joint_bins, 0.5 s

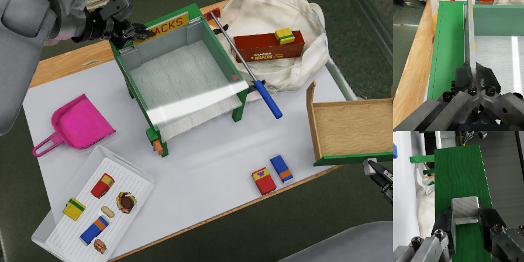R joints 52 -48 -134 91 -70 21 70, 223 -396 133, 90 42 9, -10 0 100, 26. L joints -24 -75 69 -43 -61 8 57, 670 -68 199, 8 -77 -64, -100 -10 0, 5. Camera 107 48 979, 36 -14 -92, -37 -93 0

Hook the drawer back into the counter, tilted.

100 121 136 160 117 121 133 0 128 128 128 128 128 128 128 0
